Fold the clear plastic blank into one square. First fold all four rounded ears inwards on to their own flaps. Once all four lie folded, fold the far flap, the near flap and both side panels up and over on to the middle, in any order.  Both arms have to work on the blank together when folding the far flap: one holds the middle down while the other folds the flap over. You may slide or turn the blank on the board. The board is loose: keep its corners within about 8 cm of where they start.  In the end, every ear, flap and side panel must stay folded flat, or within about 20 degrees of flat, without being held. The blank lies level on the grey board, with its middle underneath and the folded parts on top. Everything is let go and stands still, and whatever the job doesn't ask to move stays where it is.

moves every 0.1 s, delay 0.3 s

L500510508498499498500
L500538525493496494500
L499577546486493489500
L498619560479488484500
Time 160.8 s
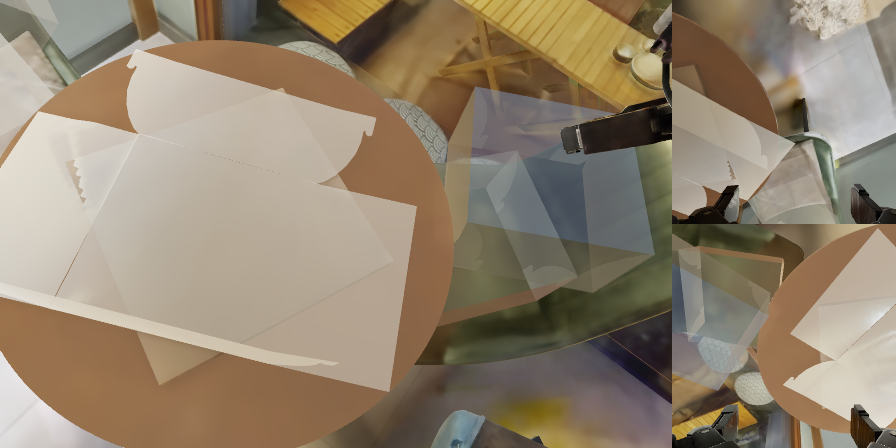C562 R580584325483588545408501462087 L412588260483589542407499464088

L498605550482490486500
L497624547480488483500
L497625536480487483500
L498599525485490487500
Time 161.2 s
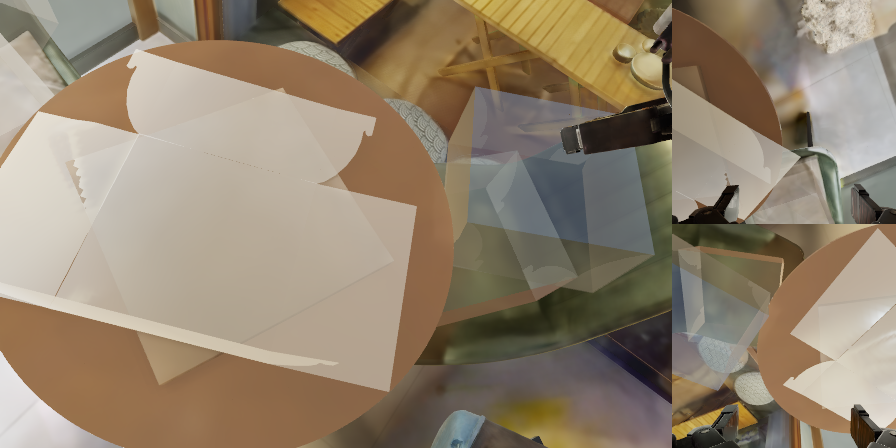C562 R580584325483588545408501462087 L412610273491596528410504458088

L499583516487491489500
L499554508492494493500
L500533504495496496500
L500518502497498498500
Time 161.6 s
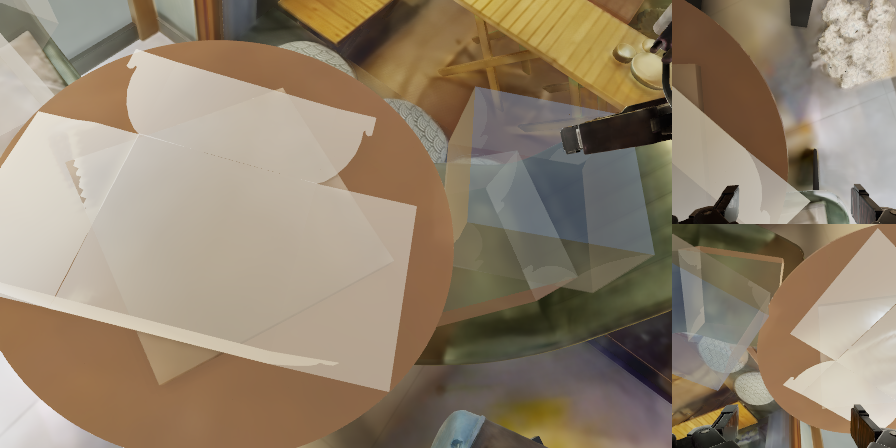C562 R580584325483588545408501462087 L411633280499599515414507450088

L500509500
L500505500
L500503500
hold
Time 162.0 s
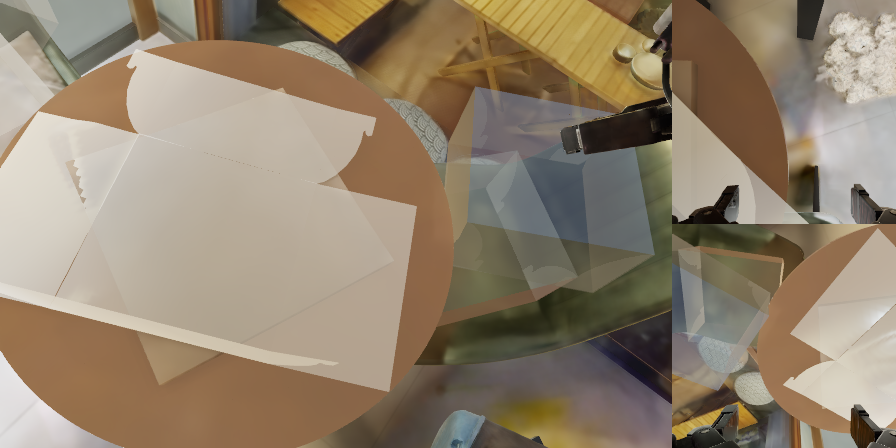C562 R580584325483588545408501462087 L411640281502599511416508447088

hold
hold
R498501499
R491505498499497500500
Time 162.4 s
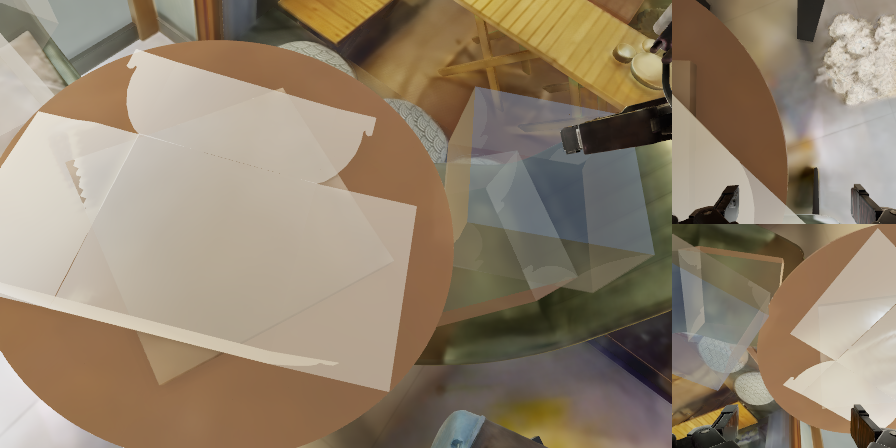C562 R580584325483588545408501462087 L411641281502599511416508447088

R480512495498494499500
R466520491497490498500
R453528486496486498500
R440536479495482497500
R429543470494479496500
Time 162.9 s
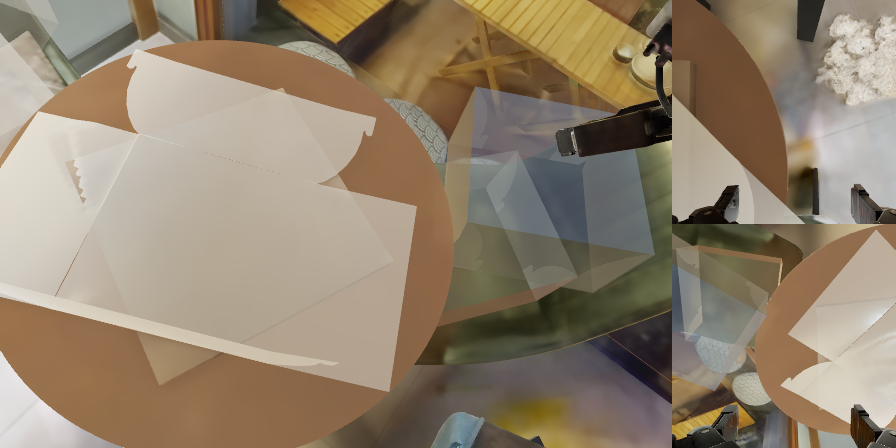C562 R577585324482588543409501459087 L411641281502599511416508447088

R421549461494476495500
R415554450493474493500
R413557440494472492500
R414560430494470491500
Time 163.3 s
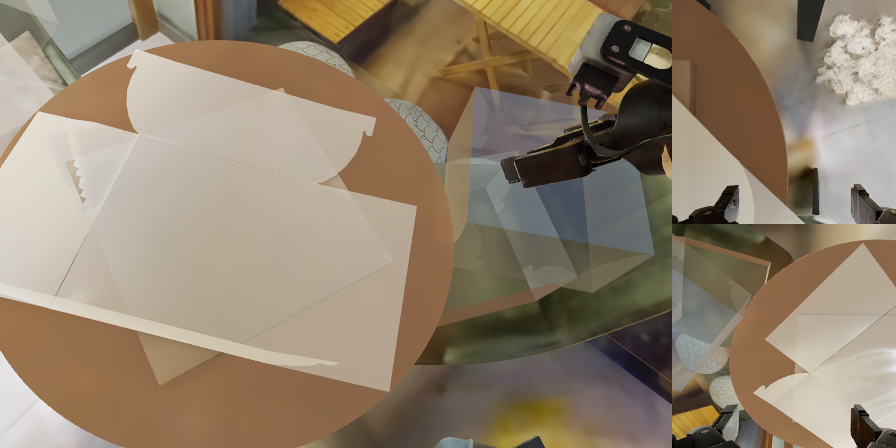C562 R563594319478591536416501446087 L411641281502599511416508447088

R418561421496469491500
R424561413497469490500
R433559408498470490500
R442557405499471490500
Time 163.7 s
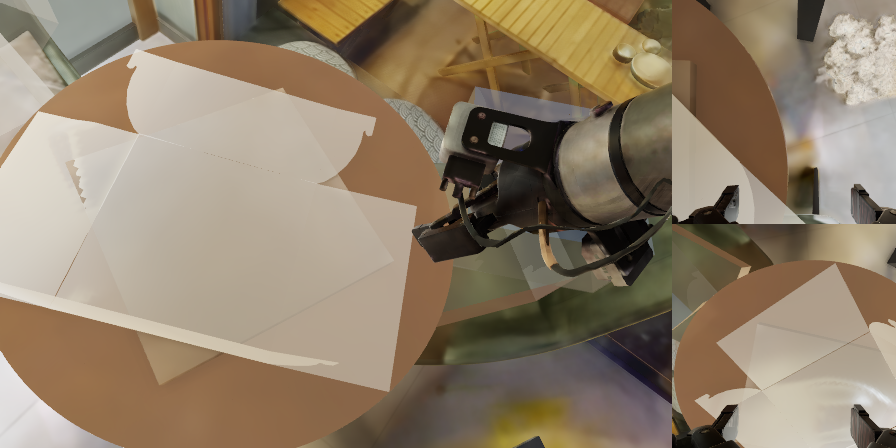C562 R542608305477594526432503427087 L411641281502599511416508447088

R453553406500472491500
R463549411501474492500
R472543418501476493500
R480537429501480494500
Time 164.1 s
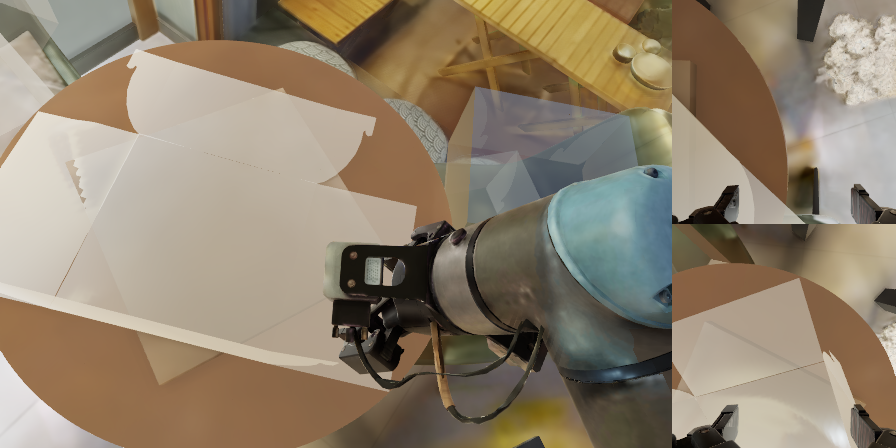C562 R525622283479596519452506412087 L411641281502599511416508447088

R487530442501484495500
R492522457501488496500
R496514472501492498500
R498508484501496499500
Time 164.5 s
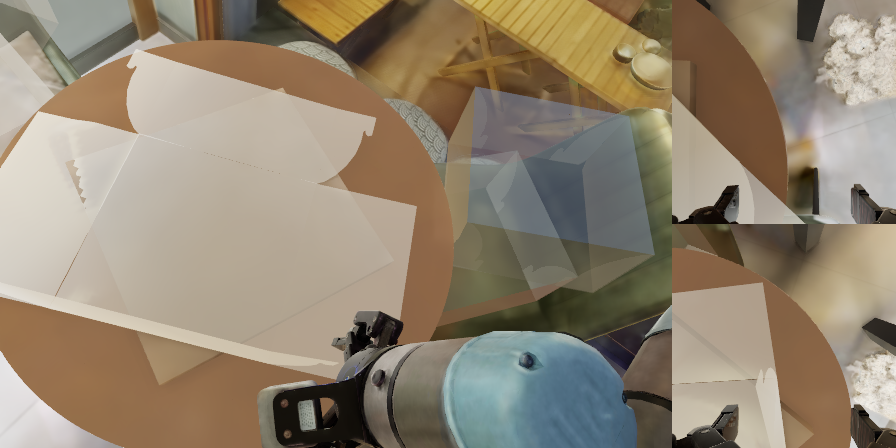C562 R519632264481597515470509405087 L411641281502599511416508447088

R499504492
R500502496
hold
hold
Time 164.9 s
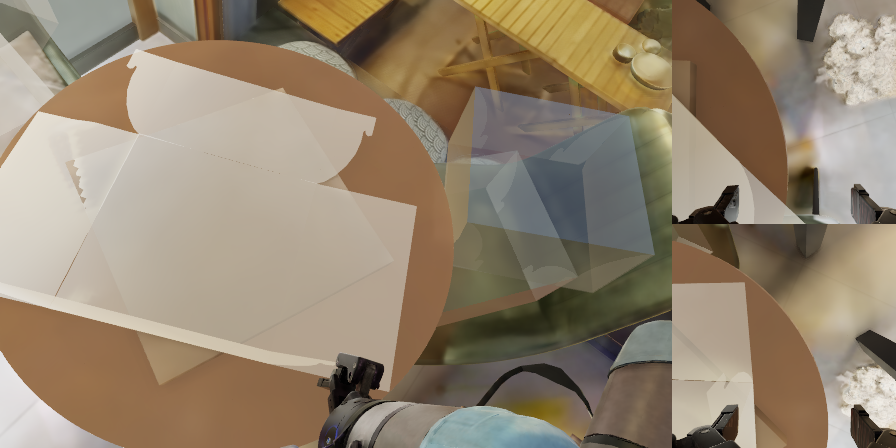C562 R517635258482597515476510403087 L411641281502599511416508447088

hold
hold
hold
hold
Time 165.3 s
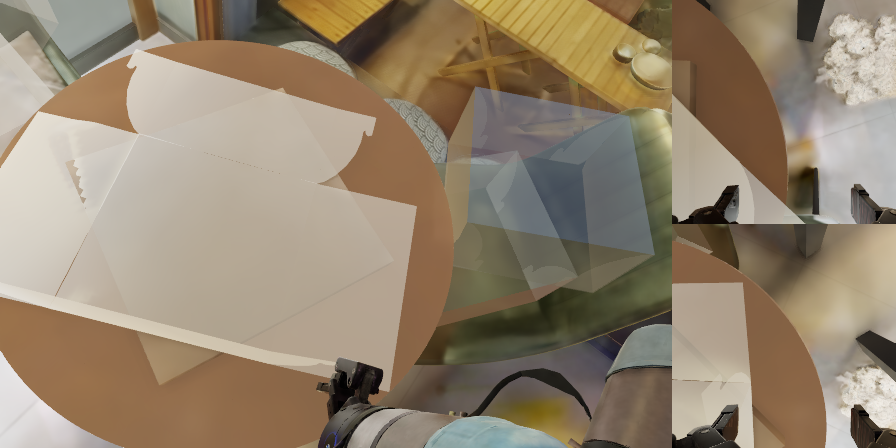C562 R518635257482597515476511403087 L411641281502599511416508447088

R500502506500500500460 L501500505500500500460
R501505512500500500460 L502500511500500500460
R501507516500500500460 L503501516500500500460
R501509519 L504501520
R501510520500500500460 L504501522500500500460
R501510521500500500460 L505501522500500500460
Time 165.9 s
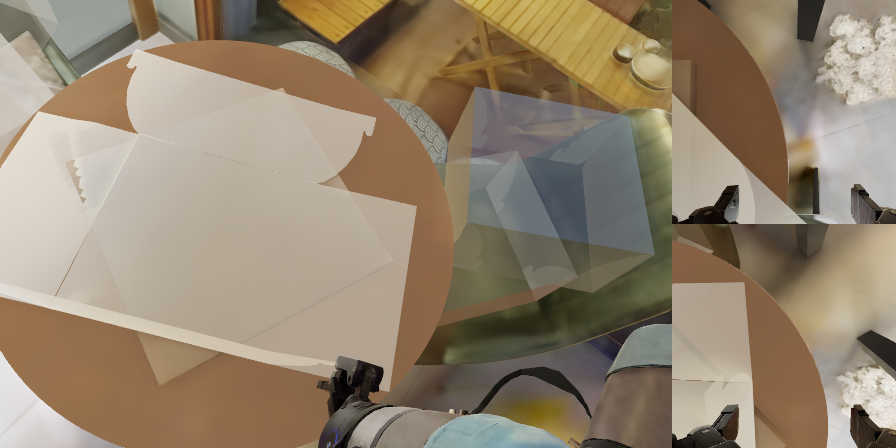C562 R518636259482597515476511403071 L411641282502599511416508447074

R502510521500500500460 L505501522500500500460
R502510522499499500460 L505501523500500500460
R502509521499499500467 L505500522500500500464
R502508522499500500483 L506500522500500500479
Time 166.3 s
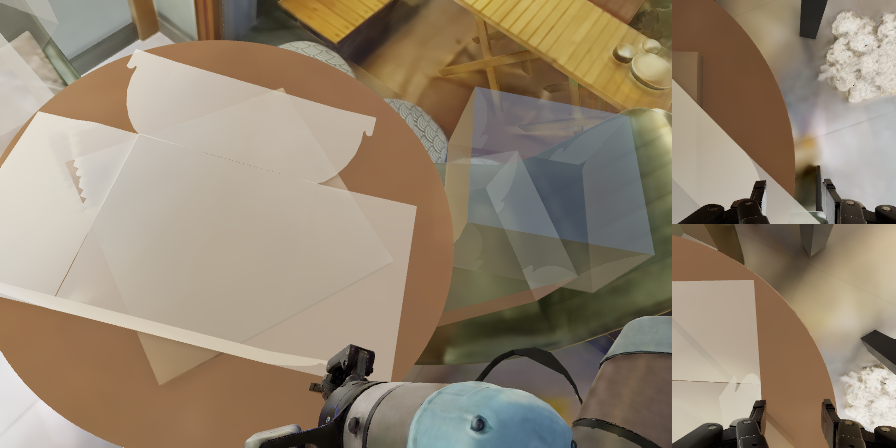C562 R518638263482597516476511403032 L412641287502599510416508447037

R502506523500500500492 L507499522500500500491
R502505523500500500493 L507499522501500500493
R501503523 L507499522
R501501524 L508498522
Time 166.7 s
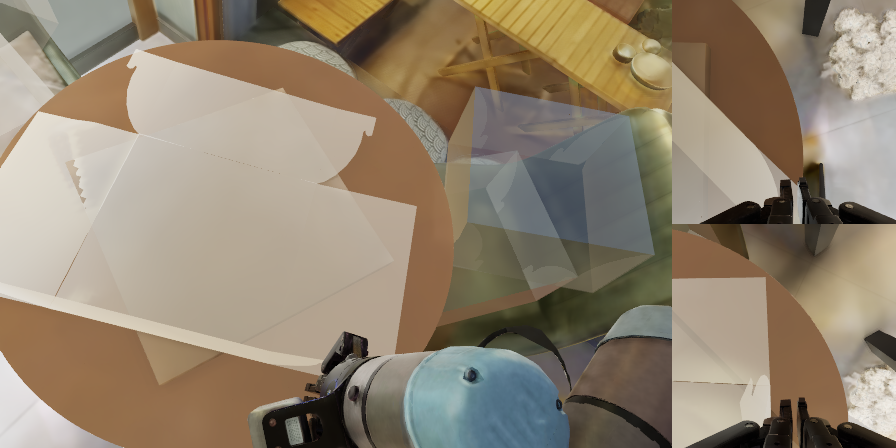C562 R519640269482597515477511403000 L413641292502599510416508447002

R501500523 L508498522
R500498524 L509498521
R499497525 L511498521
R498496524 L511498520
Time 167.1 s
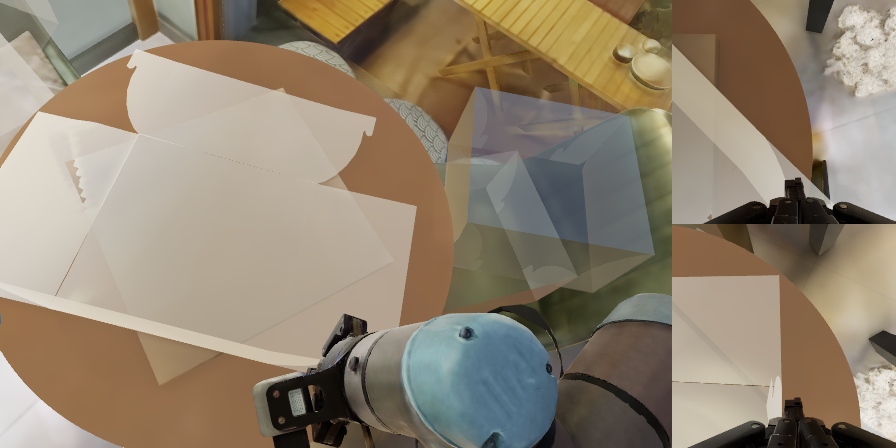C562 R519641274482597515477511403000 L415641298502599511416508447000

R495496524 L513498518
R493496524 L515498517
R492496523 L516498516
R489497522 L518498514
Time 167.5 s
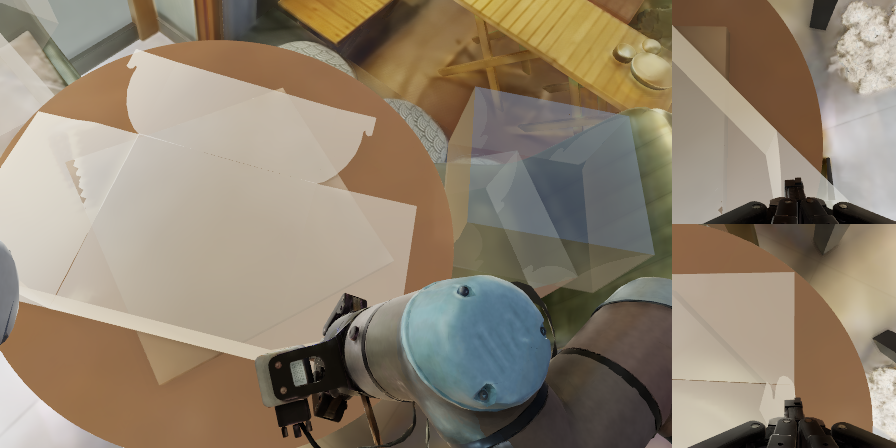C562 R519641280482597515477511403000 L418640302502599511416508447000

R487497521 L519498512
R486497519 L519499510
R483497517 L521499508
R481498516 L522499506
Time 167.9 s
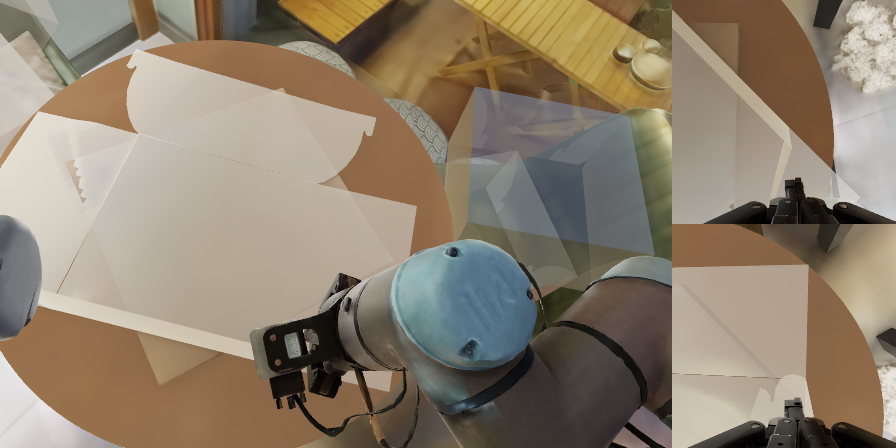C562 R517640285482597515477511403000 L421640306502599511416508447000

R480498514 L522499504
R479498511 L523499501
R478499509 L523499499
R478499507 L522500496
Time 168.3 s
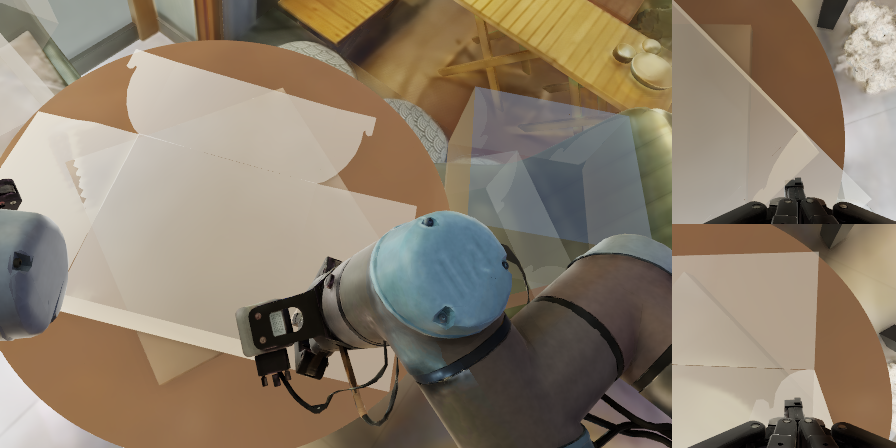C562 R513640289482597515477511403000 L426640308502599511416508447000

R477499504 L521501493
R476499502 L521501491
R476500500 L520501490
R476500497 L519501488
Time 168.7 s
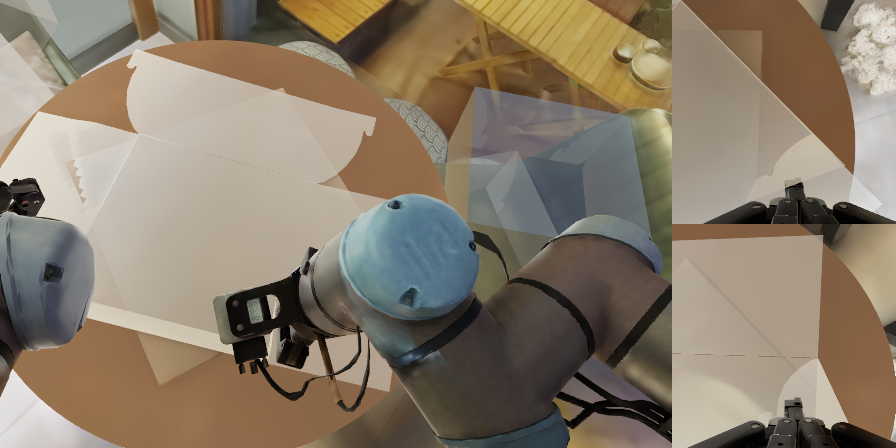C562 R508640291482597515477511403000 L432639308502599511416508447000

R477500494 L518501486
R478500492 L517502485
R479501490 L515502483
R479501488 L514502482
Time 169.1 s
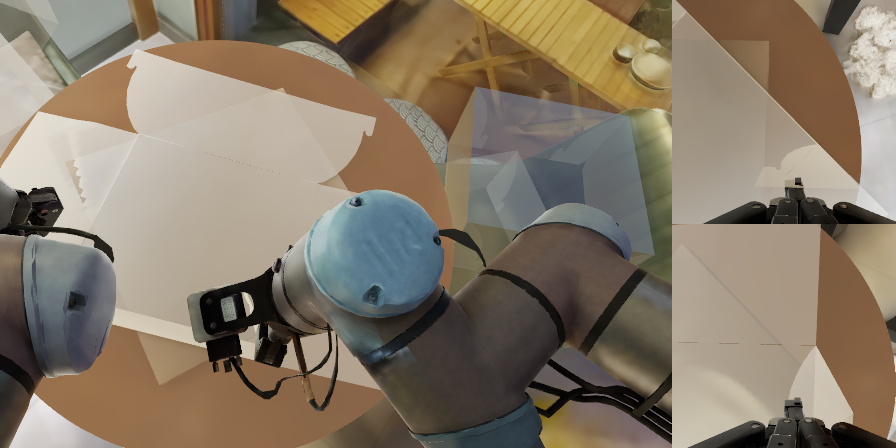C562 R503640290482597515477511403000 L436640305502599511416508447000

R480501487 L513502481
R485501490 L509502485
R488500492 L508501487
R490500494 L506501489
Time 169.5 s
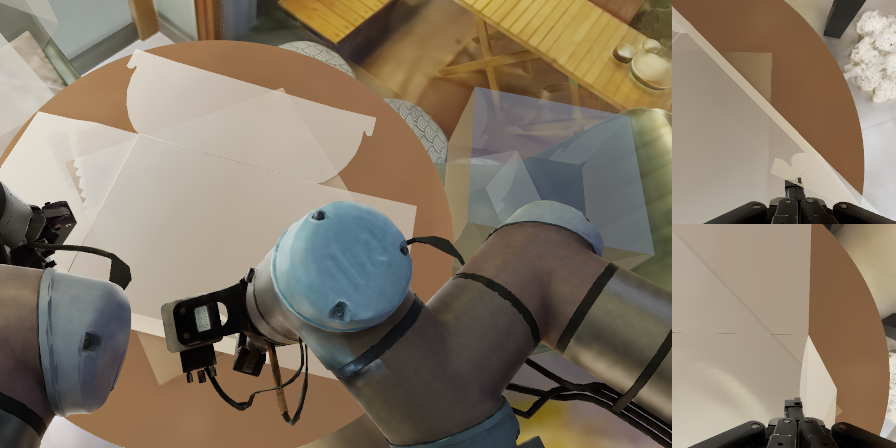C562 R498640287482597515477511403000 L440640302502599511416508447000

R492500495 L505501491
R493500496 L505501492
R497495500 L502496497
R500489503 L500491502
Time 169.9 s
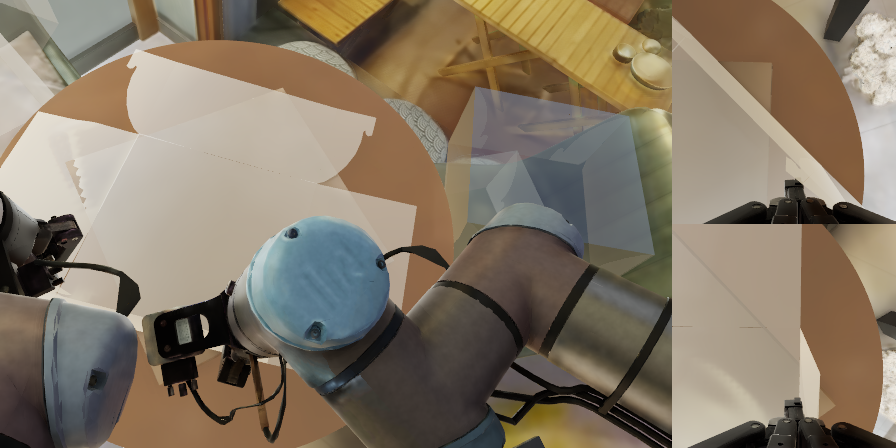C562 R495641285482597515477511403000 L442640299502599511416508447000

R502489504 L499490504
R504485507 L498486508
R506483508 L497484509
R505485507 L498487508
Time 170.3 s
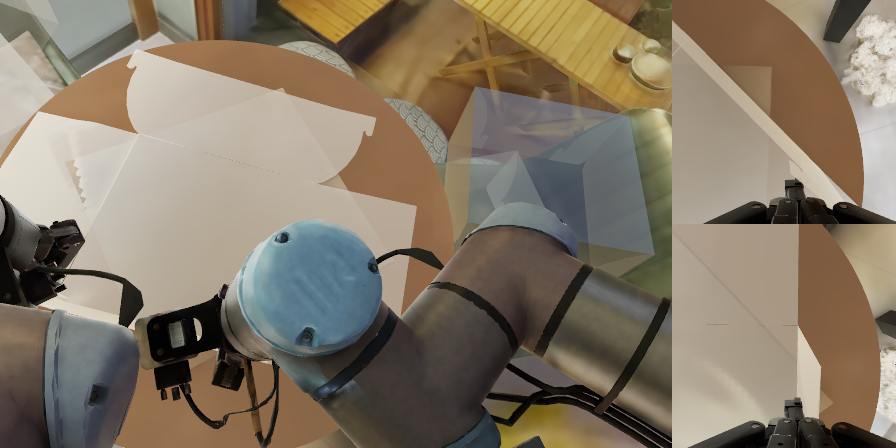C562 R494640285482597515477511403000 L442639298502599511416508447000

R506483508 L497485509
R506482509 L497484510
R505485508 L498487508
R503488506 L498490506
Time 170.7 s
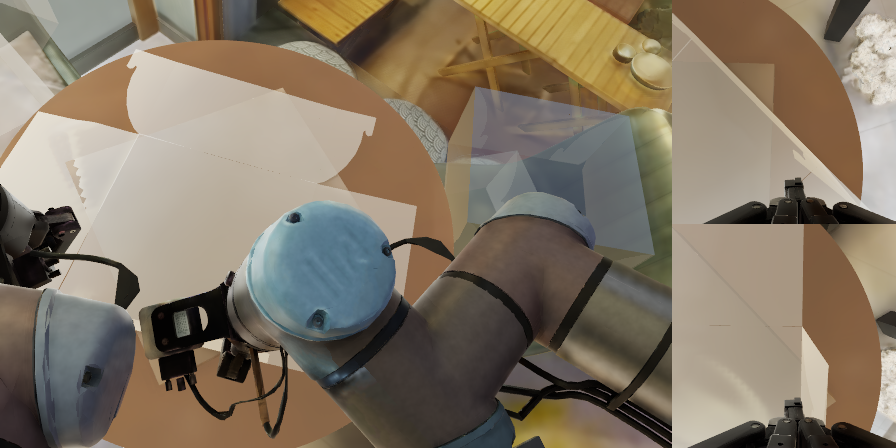C562 R496636287482597515477511403000 L442636300502599511416508447000

R502492504 L499494504
R501495502 L499497502
R500497501
R500498501
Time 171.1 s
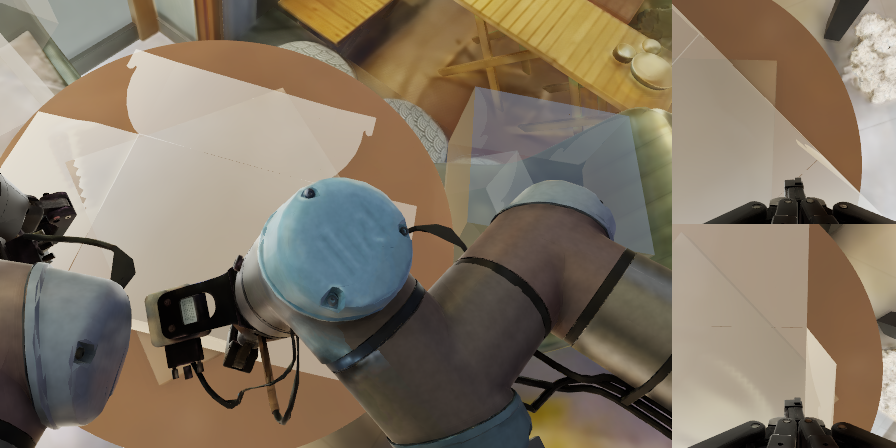C562 R497633288482597515477511403000 L441633302502599511416508447000

hold
hold
hold
hold
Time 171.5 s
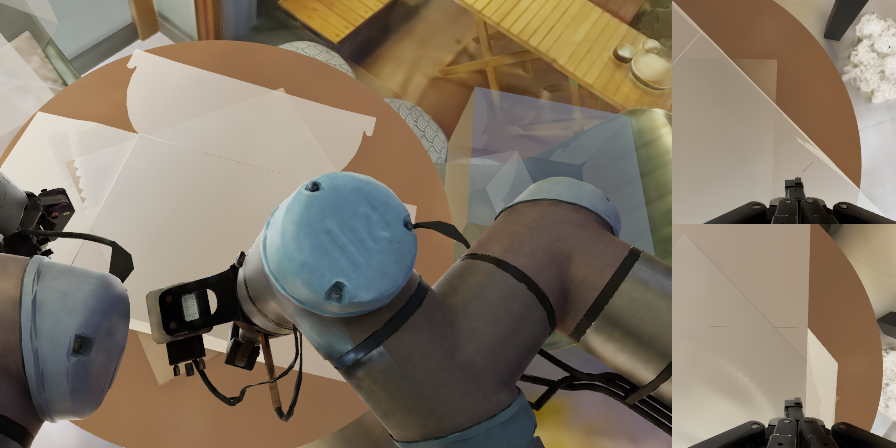C562 R497633289482597515477511403000 L441632302502599511416508447000

hold
R499503507
R498511527500501502500
R499523558500501505500
R504538594500502509500
R516552628501503512500
R517545608501503510500
R534553627504503512500
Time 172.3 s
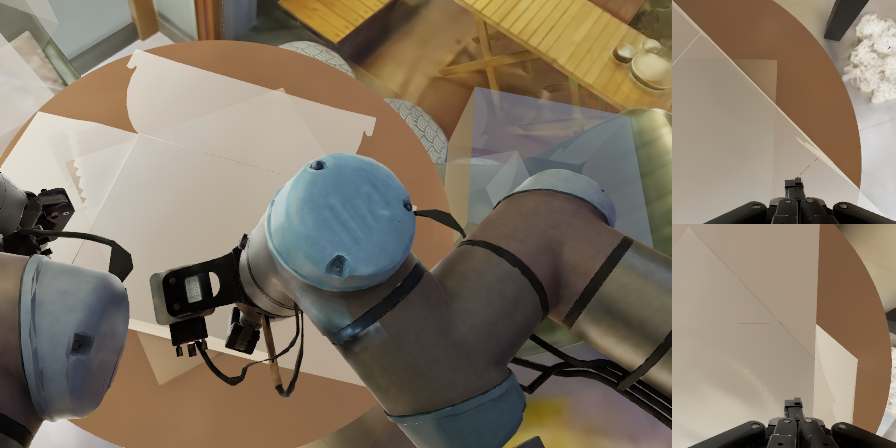C562 R497635297479597515476510403000 L441632302502599511416508447000

R530540593504502509500
R550549613506503511500
R542538585505502508500
R565547603508503509500
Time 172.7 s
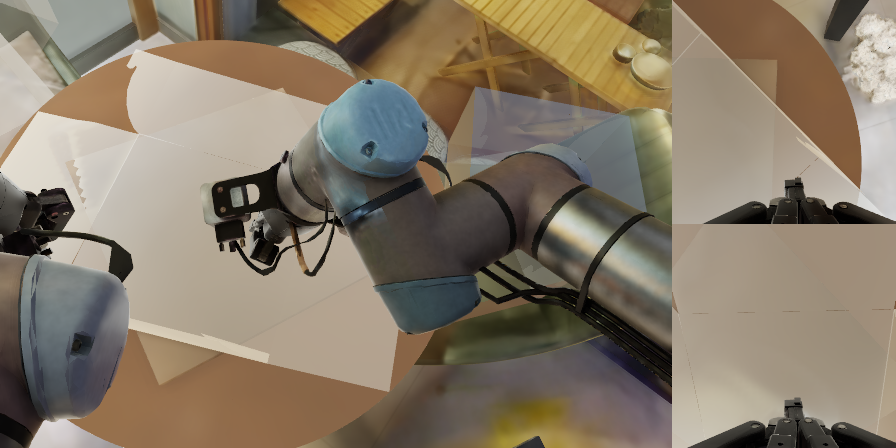C562 R501647326470594518473509404000 L441632302502599511416508447000

R553537577507502507500
R574544591510503508500
R591549594512503508500
R577540575510503507500
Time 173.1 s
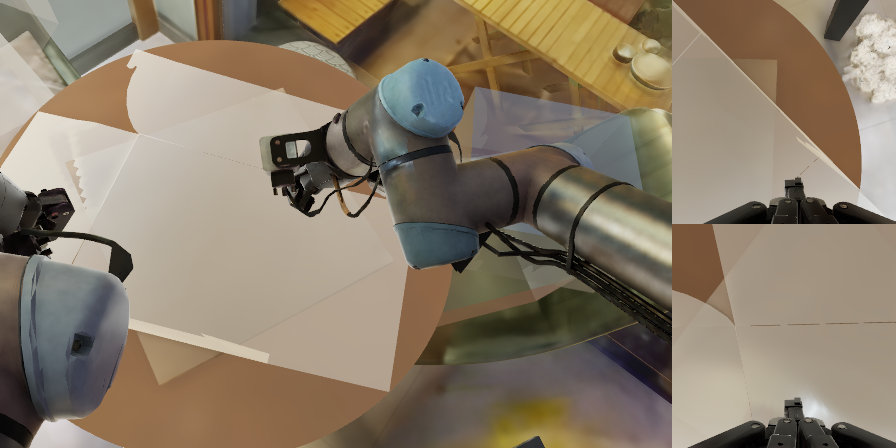C562 R513656350464590523470512405000 L441632302502599511416508447000

R586541571512503506500
R582536559511503505500
R570530546510502503500
R550522531507501502500
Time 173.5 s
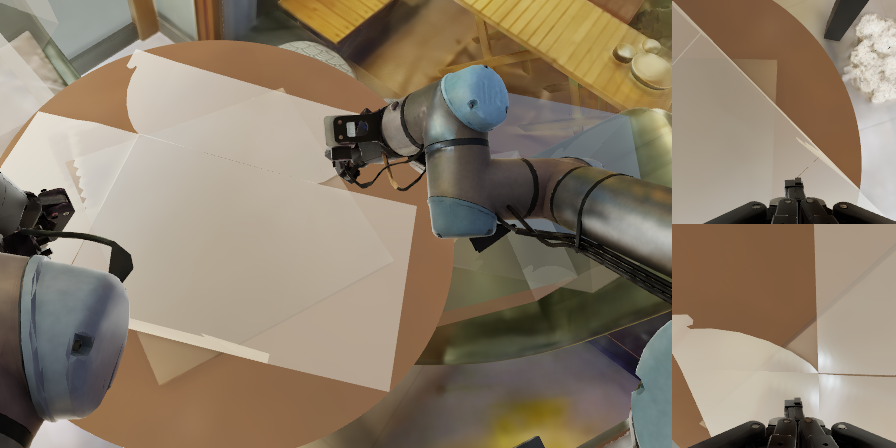C562 R532666370459585532467519408000 L441632302502599511416508447000

R531514517504501501500
R516508508
R508505503
R503504500
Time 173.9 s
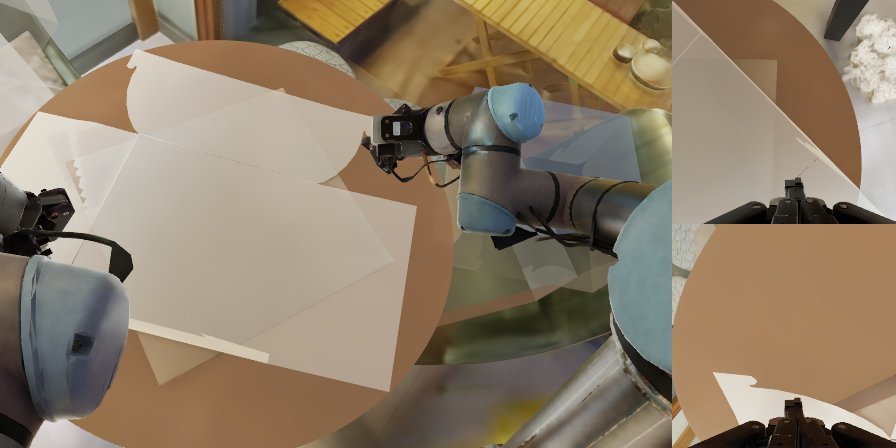C562 R547672381457581539465525410000 L441632302502599511416508447000

R501503499
R500502499
R500502499
hold
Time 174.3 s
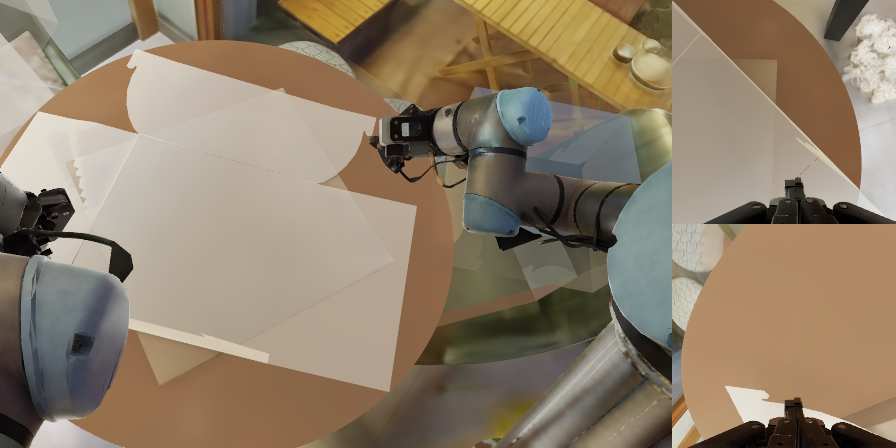C562 R549673382457581540464526410000 L441632302502599511416508447000

L501500503499499499500
L503498512499497498500
L505497527499494496500
L507496545499491493500
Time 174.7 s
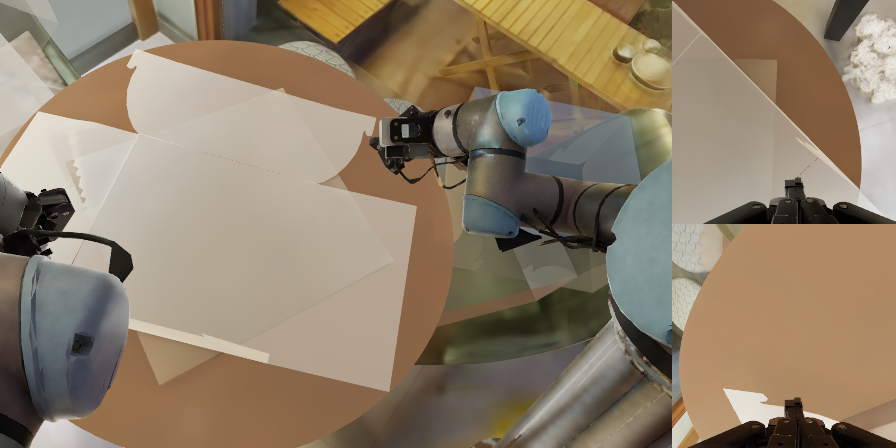C562 R549674382457581540464525410000 L441632302502599511416508447000

L509496565499487490500
L510499583498484487500
L509503599497481484500
L507510611497478482500
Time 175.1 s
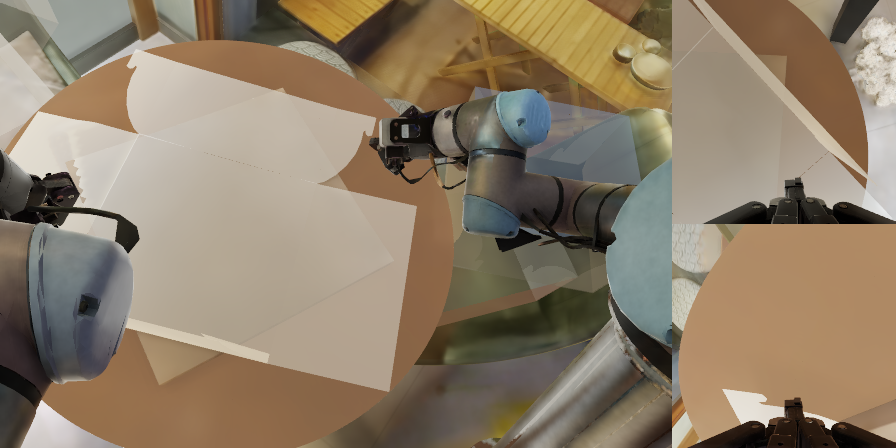C562 R549674382457581540464525410000 L442631309506599511419511442000

L504518621496476481500
L500527626496475479500
L498524598496480484500
L494532598496480483500
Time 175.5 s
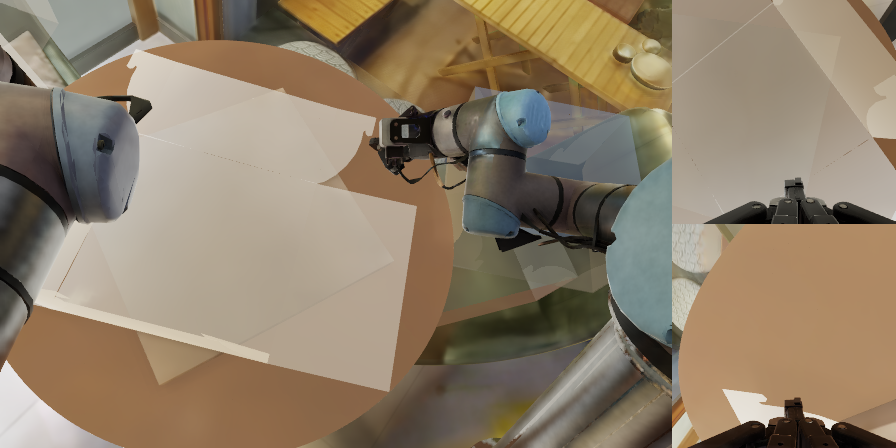C562 R549674382457581540464525410000 L445632333517598510431519430000

L490541597495479482500
L485551602494477480500
L481560603494476479500
L477566597493476479500
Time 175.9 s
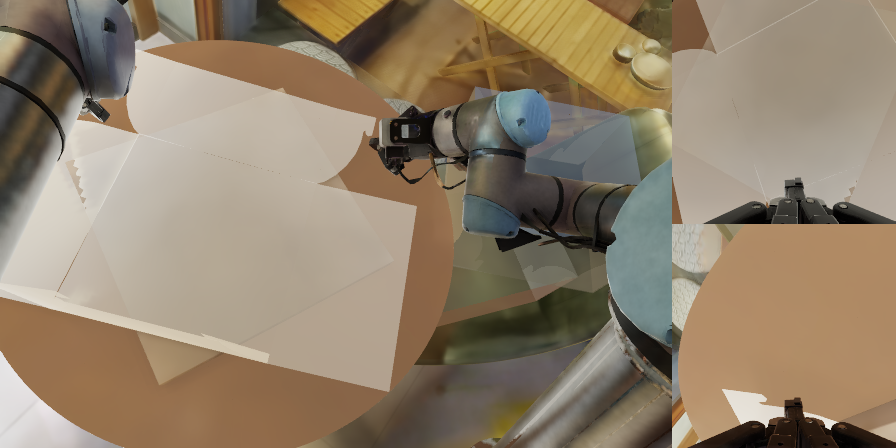C562 R549674382457581540464525410000 L444639359529595511449526418000

L475570587493477480500
L474569574494479481500
L475566561494481482500
L477559548495484485500
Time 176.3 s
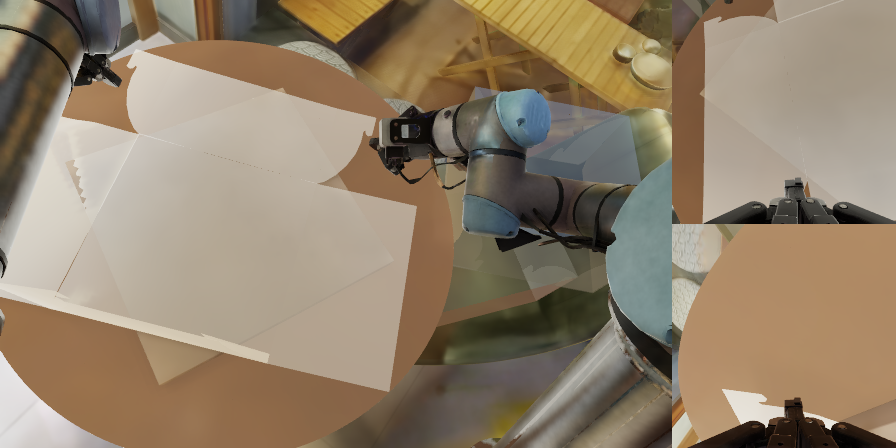C562 R549674382457581540464525410000 L439655386544589514473528408000

L480550536496487487500
L485537524497491491500
L490525515498494494500
L494515508498497496500
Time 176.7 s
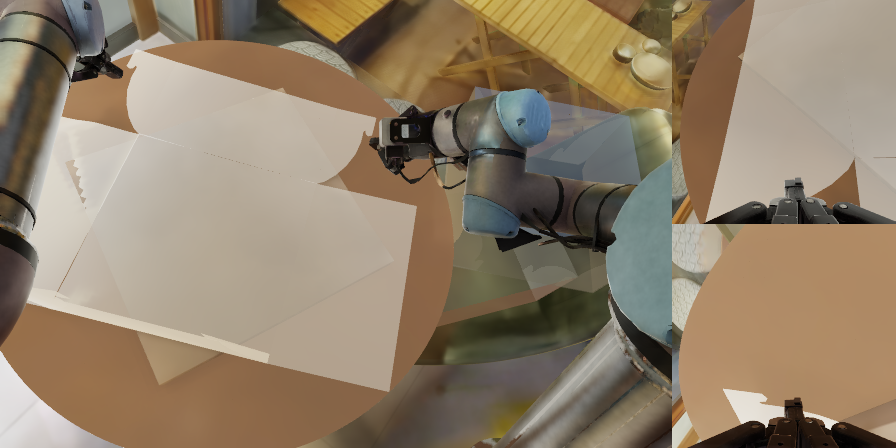C562 R549674382457581540464525410000 L435667398552583517489527404000

L496509504
L498505502
L499503501
L499502500
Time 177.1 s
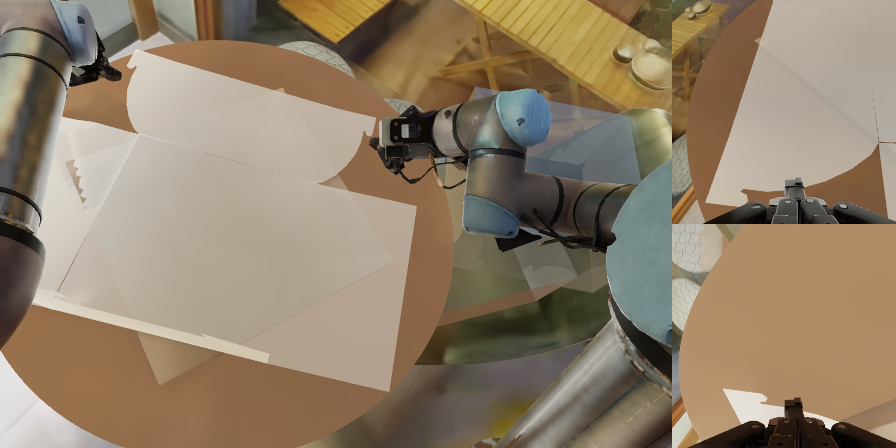C562 R549674382457581540464525410000 L432673402556581518494526404000

hold
hold
hold
hold
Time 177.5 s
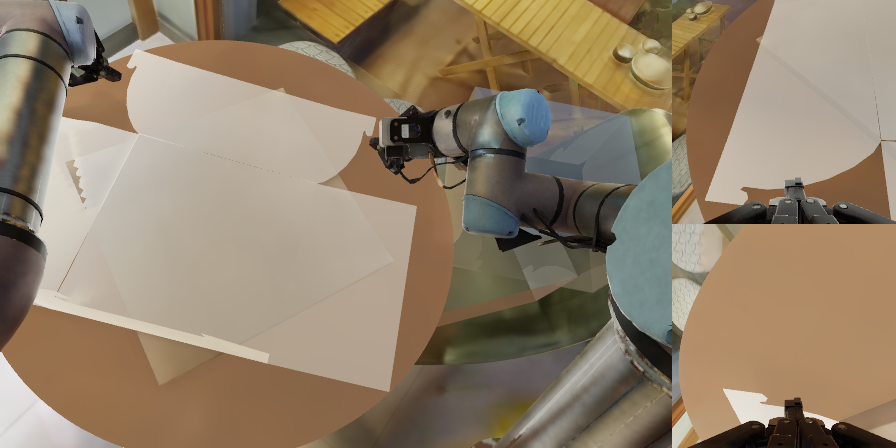C562 R549674382457581540464525410000 L432673402556581518495525403000

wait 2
R499506500 L501506500
R499512501 L501511499
R498517501 L502516499
R498522500 L502520499
R498524500 L503523499
R498523500 L503523499
R498522500 L503522499
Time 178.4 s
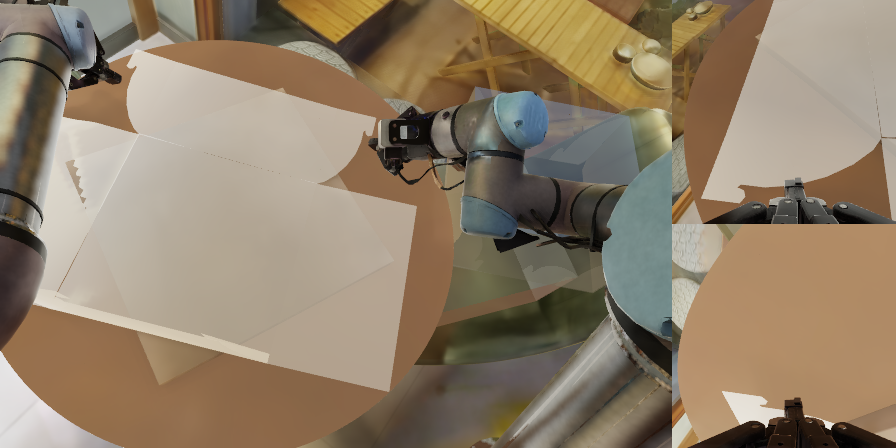C562 R549676382457581540464526410000 L432676402556581518495525403000

R498520499 L502521499
R496517500 L504519499
R494514501 L505517499
R490510502 L509513500
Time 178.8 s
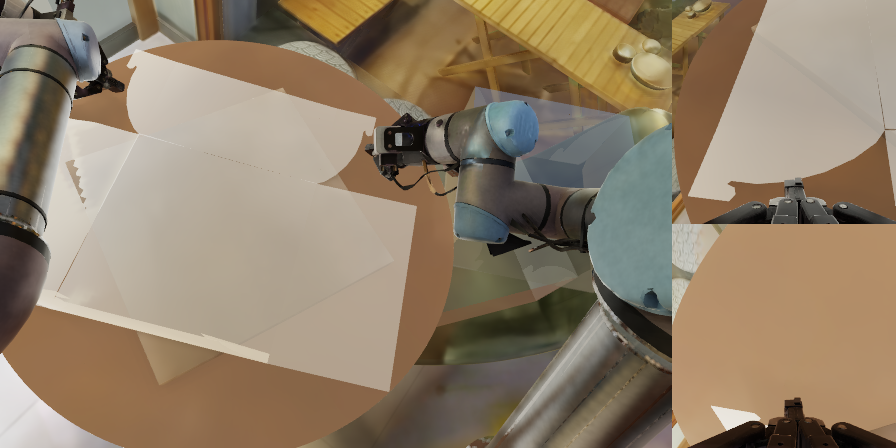C562 R549681383457581540464526410000 L432682401556581518495525403000

R488507504 L512509500
R487501505 L514504501
R488496505 L515499501
R489489504 L514492501
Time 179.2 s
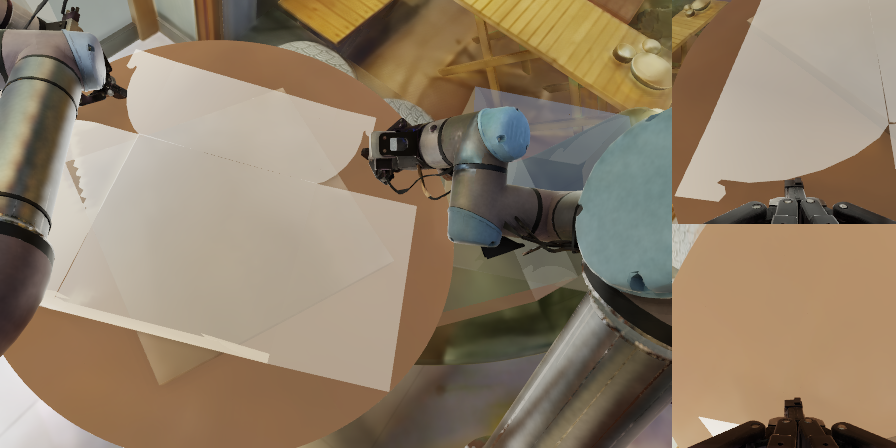C562 R547684383457581540464526410000 L434684401556581518495525403000

R491485503499499500500 L513484501500500501500
R492481503 L511480501
R491480503499499499500 L511479501500500502500
R489480503 L512478500
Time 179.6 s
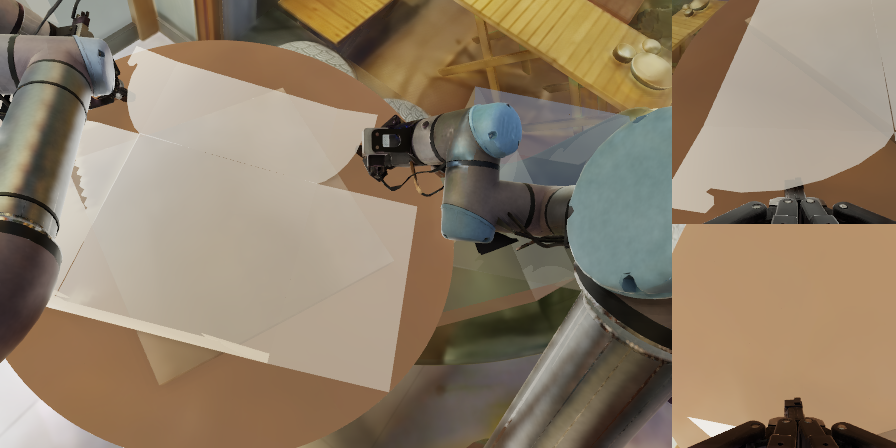C562 R544682384457581540464525410000 L437684401556581518495525403001

R488480503499500498500 L512479499500500503500
R486482504498500497500 L514480499500500503500
R485483504498500497500 L516481499500500504500
R484484504498499497500 L517482499500501504500
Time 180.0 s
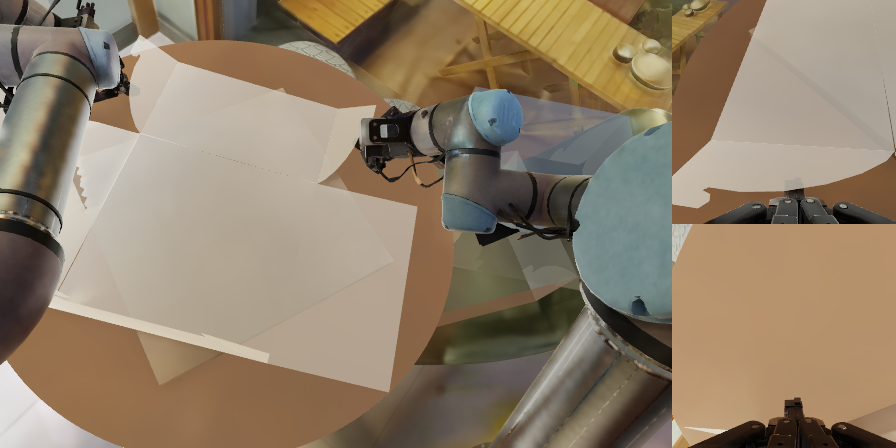C562 R542678385457582539465525410000 L439680401555581518495525403000

R482486505498499497500 L518483500500501504500
R481487506498499497500 L519484500500501504500
R481488506498499497500 L520486500500501503500
R480490507498499497500 L521488500500501503500
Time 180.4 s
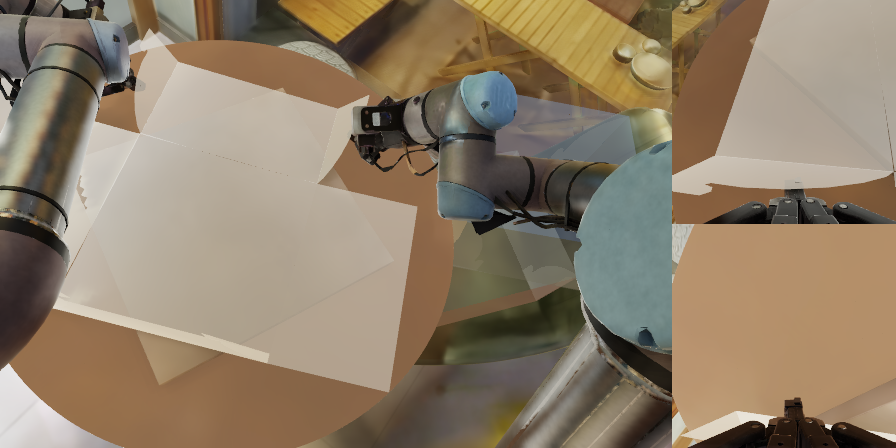C562 R538674386459583538466524409000 L443676401553583517494524403000

R479492507498499497500 L522489501500501504500
R479494507498500497500 L522491501500501504500
R478498507498500496500 L523493501500501504500
R478502507498500496500 L523496501500500504500
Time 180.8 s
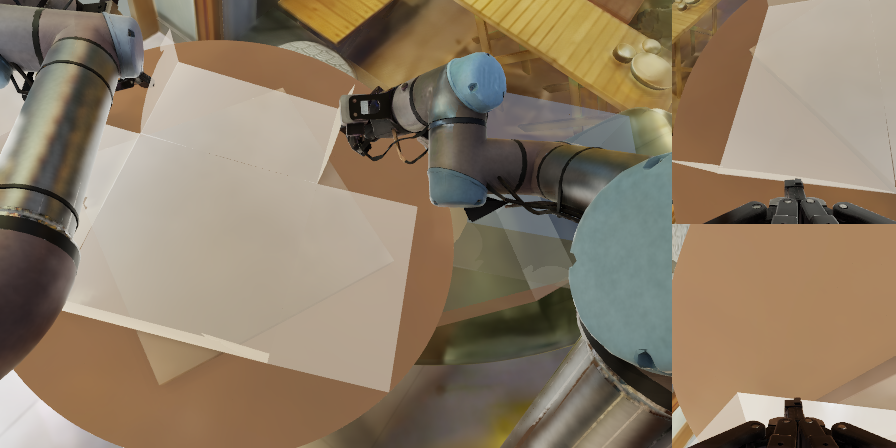C562 R534671387461585536467524409000 L447674401551585517492524403000

R479504507498499497500 L523498500500500504500
R479507506498499497500 L522501500500500503500
R479510506 L522504500500501503500
R480511506 L521506500
